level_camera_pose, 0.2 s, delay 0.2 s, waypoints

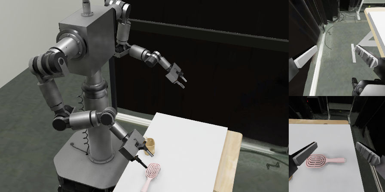R 19 1160 1134, 69 66 -29, -36 -4 -93, 78. L 288 1249 1985, 70 69 -20, -31 4 -95, 78. Base. Head 0 41. Camera 1376, 0 56 83, 100 0 0
R505790533569566471464496407078 L572812746570569480469504405078 B500500500 E500500

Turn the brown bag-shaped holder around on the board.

R505790534 L572812746570569480469504405077 B519497500
